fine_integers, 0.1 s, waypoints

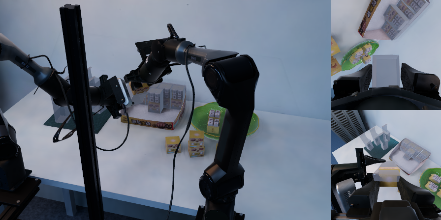R 281 -2 246, 43 49 -76, 71 -70 -5, 39. L 295 50 186, 80 -45 -39, 59 52 62, 47. Camera -732 -358 803, 82 23 -52, 26 -96 0
28094,-183,24598,-24850,-10137,-8971,3894,29521,5022,18630,11483,16029,1445,4671

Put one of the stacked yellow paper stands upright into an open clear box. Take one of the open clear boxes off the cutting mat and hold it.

28821,468,23891,-24712,-9995,-9240,2882,29430,4997,18642,11537,15971,1479,3664
